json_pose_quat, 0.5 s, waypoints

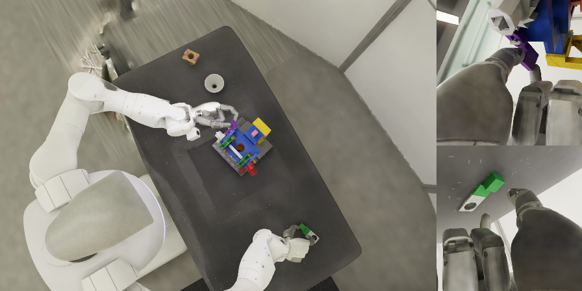R 597 -384 55, 42 12 -90, -30 95 -2, 38, tips -51 -74 197, -47 -118 196, -23 -77 97, -4 -81 91, 15 -88 82. L 548 107 281, 36 -87 33, 90 23 -38, 18, tips -42 84 195, -41 110 194, -21 75 100, -1 76 94, 18 83 84. Camera 385 -87 1322, 8 14 -99, 87 -50 0
{"right": {"position": [0.597, -0.384, 0.055], "rotation": [0.223, -0.152, 0.963, 0.027], "gripper": 0.038, "thumb": [-0.051, -0.074, 0.197], "index": [-0.047, -0.118, 0.196], "middle": [-0.023, -0.077, 0.097], "ring": [-0.004, -0.081, 0.091], "little": [0.015, -0.088, 0.082]}, "left": {"position": [0.548, 0.107, 0.281], "rotation": [0.571, 0.215, 0.537, -0.583], "gripper": 0.018, "thumb": [-0.042, 0.084, 0.195], "index": [-0.041, 0.110, 0.194], "middle": [-0.021, 0.075, 0.100], "ring": [-0.001, 0.076, 0.094], "little": [0.018, 0.083, 0.084]}}

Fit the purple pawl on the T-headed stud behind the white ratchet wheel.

{"right": {"position": [0.597, -0.384, 0.056], "rotation": [0.221, -0.154, 0.963, 0.027], "gripper": 0.040, "index": [-0.046, -0.118, 0.196]}, "left": {"position": [0.548, 0.107, 0.283], "rotation": [0.586, 0.246, 0.520, -0.571], "gripper": 0.000}}
